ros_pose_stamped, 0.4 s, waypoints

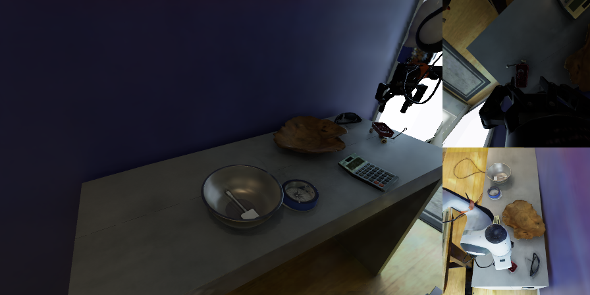R 458 -152 122, 1 -1 -100, 65 76 0, 70. Camera 138 763 436, 74 -43 -53, -51 -86 -2
pose: {position: {x: 0.4583, y: -0.1515, z: 0.1217}, orientation: {x: 0.345, y: 0.938, z: -0.004, w: 0.005}}
gripper: {position: 0.0699}

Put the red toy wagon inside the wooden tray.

pose: {position: {x: 0.4729, y: -0.1697, z: 0.1103}, orientation: {x: 0.341, y: 0.940, z: -0.002, w: -0.002}}
gripper: {position: 0.0702}
